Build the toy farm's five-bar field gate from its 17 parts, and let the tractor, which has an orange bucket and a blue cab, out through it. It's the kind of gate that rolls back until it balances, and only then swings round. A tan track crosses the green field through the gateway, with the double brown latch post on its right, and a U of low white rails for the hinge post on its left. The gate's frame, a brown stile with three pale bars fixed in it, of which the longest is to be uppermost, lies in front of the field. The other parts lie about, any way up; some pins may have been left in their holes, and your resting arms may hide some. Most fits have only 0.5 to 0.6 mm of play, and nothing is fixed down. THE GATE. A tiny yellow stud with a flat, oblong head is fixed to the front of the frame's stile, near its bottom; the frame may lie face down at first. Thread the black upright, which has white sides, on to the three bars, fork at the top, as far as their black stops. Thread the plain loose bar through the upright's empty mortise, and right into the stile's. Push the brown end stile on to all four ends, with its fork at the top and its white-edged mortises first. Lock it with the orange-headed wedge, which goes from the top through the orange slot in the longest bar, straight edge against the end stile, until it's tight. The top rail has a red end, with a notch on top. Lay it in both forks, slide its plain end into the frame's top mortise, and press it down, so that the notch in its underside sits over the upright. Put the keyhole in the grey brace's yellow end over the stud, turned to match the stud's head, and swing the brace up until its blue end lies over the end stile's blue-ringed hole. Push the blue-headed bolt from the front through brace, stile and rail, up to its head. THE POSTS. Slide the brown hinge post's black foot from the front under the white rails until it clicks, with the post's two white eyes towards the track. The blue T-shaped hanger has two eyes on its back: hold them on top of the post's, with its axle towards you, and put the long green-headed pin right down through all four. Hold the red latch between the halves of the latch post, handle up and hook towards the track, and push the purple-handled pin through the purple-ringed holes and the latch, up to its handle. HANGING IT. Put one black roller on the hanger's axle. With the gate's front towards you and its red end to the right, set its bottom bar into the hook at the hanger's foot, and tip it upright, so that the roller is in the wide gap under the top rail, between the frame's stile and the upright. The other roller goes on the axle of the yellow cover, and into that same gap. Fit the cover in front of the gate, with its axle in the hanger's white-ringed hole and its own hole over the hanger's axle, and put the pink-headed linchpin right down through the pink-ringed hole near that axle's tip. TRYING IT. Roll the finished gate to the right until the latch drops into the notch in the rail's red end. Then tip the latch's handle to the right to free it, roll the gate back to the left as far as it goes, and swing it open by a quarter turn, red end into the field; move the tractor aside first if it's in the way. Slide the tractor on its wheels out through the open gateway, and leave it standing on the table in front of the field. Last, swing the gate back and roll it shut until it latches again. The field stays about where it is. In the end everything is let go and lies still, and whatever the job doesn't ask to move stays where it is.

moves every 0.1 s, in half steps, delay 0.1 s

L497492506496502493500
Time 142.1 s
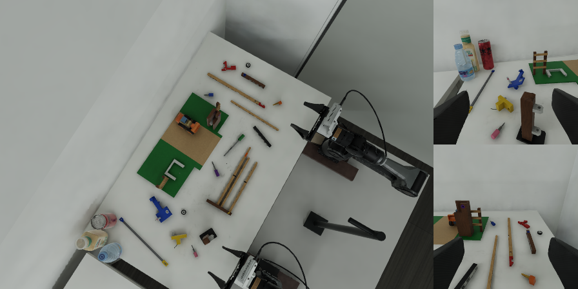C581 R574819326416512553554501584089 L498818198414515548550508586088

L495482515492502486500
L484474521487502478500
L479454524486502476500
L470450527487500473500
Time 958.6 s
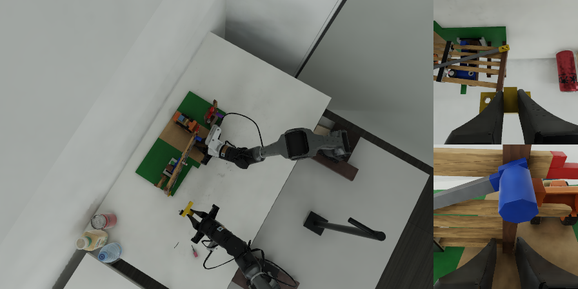C581 R477859305417545534543512589018 L476825237430555546446501416014

R501500502498502501495
R501500502498502501495
R503498501498502501495
R503496501497502502495
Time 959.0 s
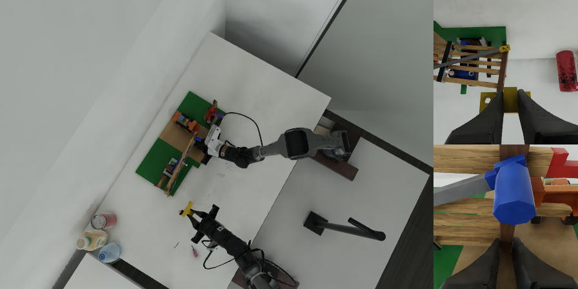C581 R477859305418546534543511590012 L476825237430555546446501416014

R503496501499502503495
R503498501498502501495
R503496501498502501509
hold
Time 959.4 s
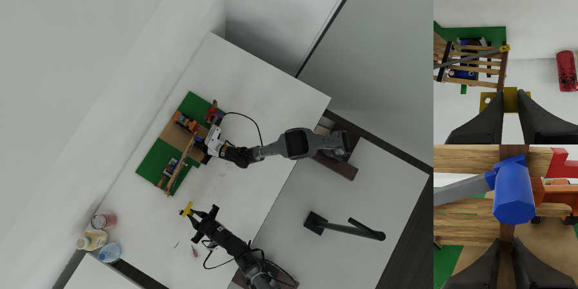C581 R477859305418546534543511590011 L476825237430555546446501416014

hold
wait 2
R504496495
R505496492498504497500
R507496491498506497500
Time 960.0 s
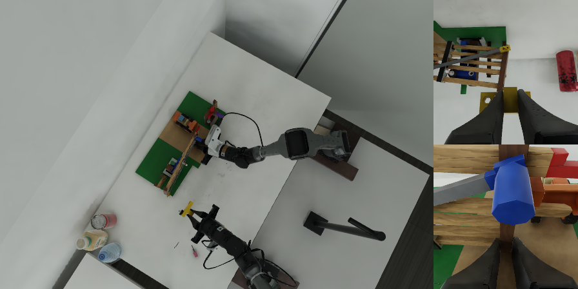C581 R478859304418546534543511589012 L476825237430555546446501416014

R507494491500506496500
R502492487503502494500
R500490484508498493500
R497484488512496493500
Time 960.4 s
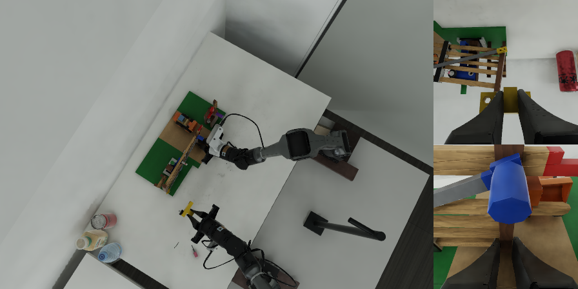C581 R480859306422549539550513585012 L476825237430555546446501416014

R494480490516496495500
R494478490518494494500
R494476490519494496500
R492476491519494496500
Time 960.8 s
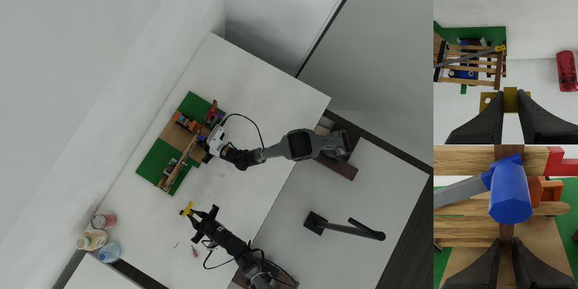C581 R481858307424550542553508584012 L476825237430555546446501416014

R489476490519492496500
R489476490518492494500
R489476490518490494500
R489478490516490495500
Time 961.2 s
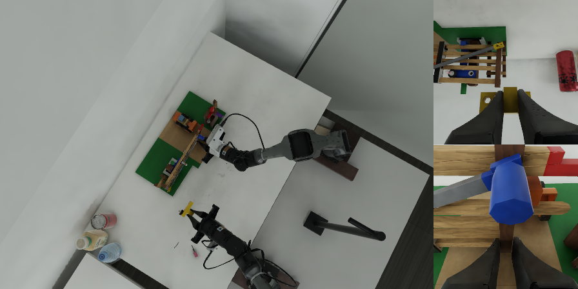C581 R482857308426550545554503584012 L476825237430555546446501416014

R488480488515490498500
R487482487513490499500
R486484485511490498500
R486486485509490499500
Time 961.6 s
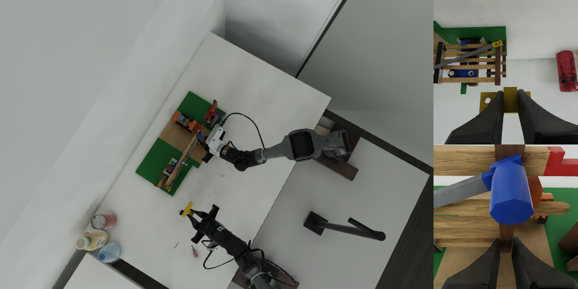C581 R482856308427549547553499585012 L476825237430555546446501416014

R488486484509490499500
R487488482509490499500
R488488484507492500500
R491490489505494501500
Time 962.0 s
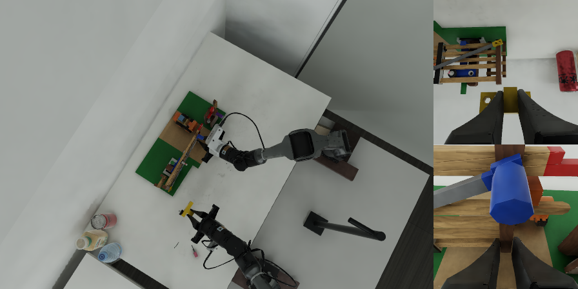C581 R481855308426549547552497585012 L476825237430555546446501416014

R493494492
R496496498
hold
hold
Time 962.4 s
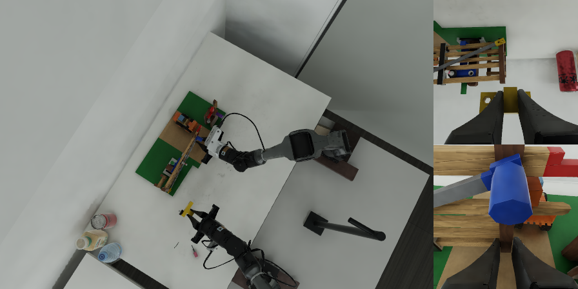C581 R480854307425548546550495587012 L476825237430555546446501416014

hold
hold
hold
hold
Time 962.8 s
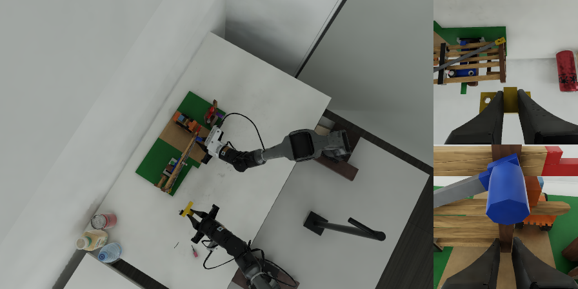C581 R480854307425548546550495587012 L476825237430555546446501416014

hold
L496500516
L490500531498496497490
L490502557497494495490
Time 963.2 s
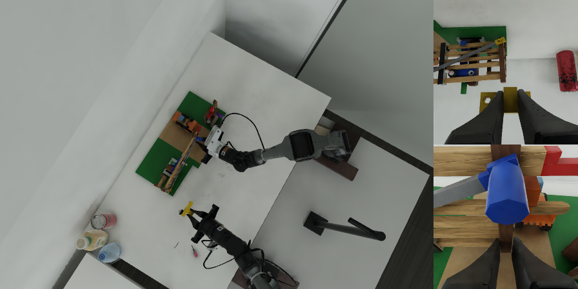C581 R480854307425548546550495586012 L476825237430555546446501416014

L493506574495492491490
L500514583493494488490
L508518584492494486490
L508514558495496491490
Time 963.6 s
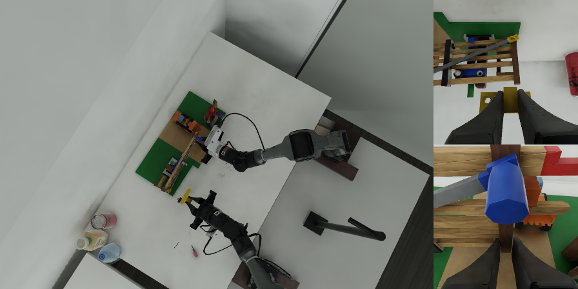C581 R480854307425547546550495586012 L474826250431560541450502414014

L516518555495498491490
L519518556493498492490
L519514552495500491490
L520512546496502493490
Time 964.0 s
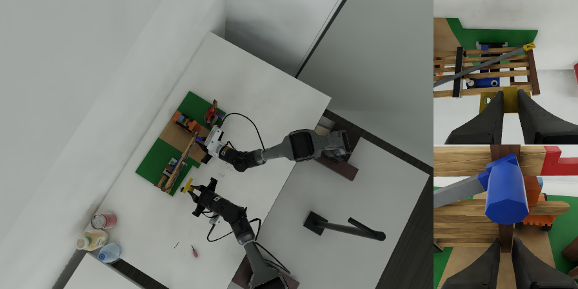C581 R480854307425547546550495586012 L476830259434566536453501412014

L516510539496502493490
L515508538497502495490
L515504533
L513500527499504498490
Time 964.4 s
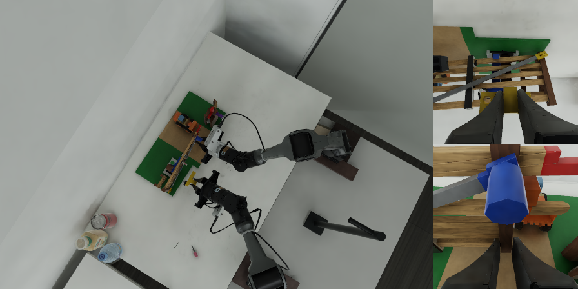C581 R480854307425547546550495586012 L478833264436570533454500411014

L506494522
L497492518
L492490518503502501490
L490488518
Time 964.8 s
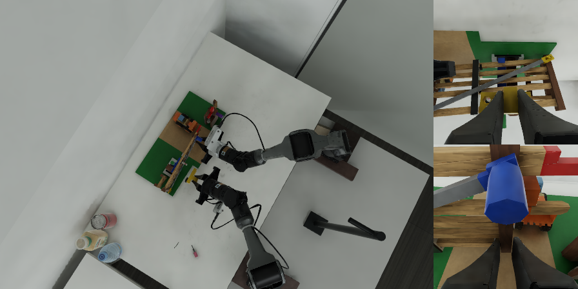C581 R480854307425547546550495586012 L479835268438571532453499411014

L489488516
L491486512
L492484507
L497482506
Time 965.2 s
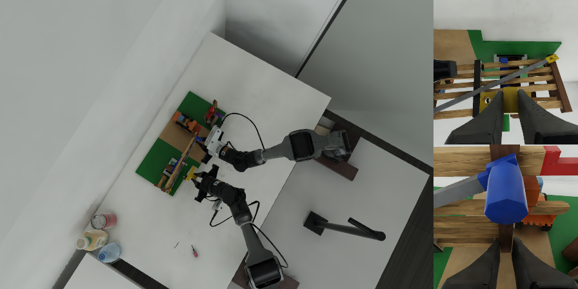C581 R480854307425547546550495586012 L478836269438572532454499411014

L498482504
L498482504
L498482504
L498484504
L498484504
L499488503
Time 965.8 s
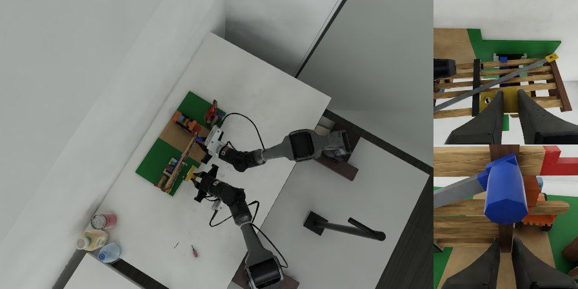C581 R480854307425547546550495586012 L478836269438572532454499411014

L499490503
L499494503
hold
hold
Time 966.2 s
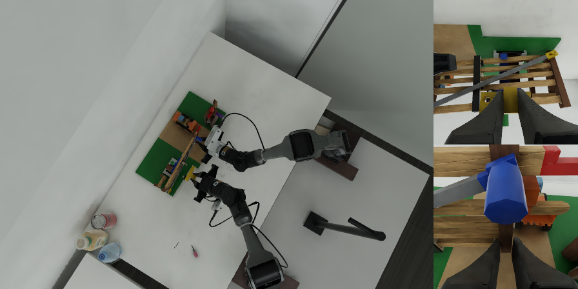C581 R480854307425547546550495586012 L478834269438571532454499411014

hold
hold
hold
hold
